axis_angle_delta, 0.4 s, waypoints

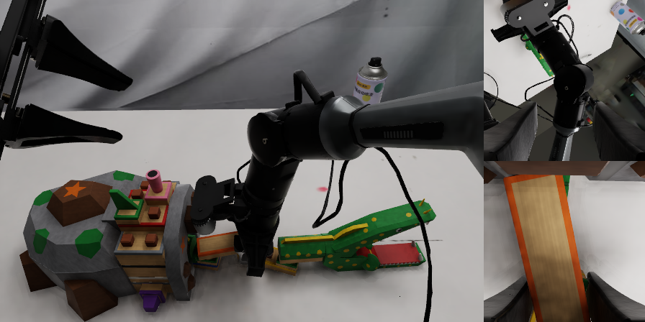R 310 -2 26, 1 19 -98, 100 -4 0, 39. L 259 109 323, 28 -75 -60, 84 -12 54, 44. Camera 27 -15 471, 73 4 -68, 0 -100 -5

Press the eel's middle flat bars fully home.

right position: -0.5 0.2 0.5; rotation: 1.00 0.06 -0.03 0.5; gripper: 3.4
left position: 0.0 0.0 0.0; gripper: 4.3
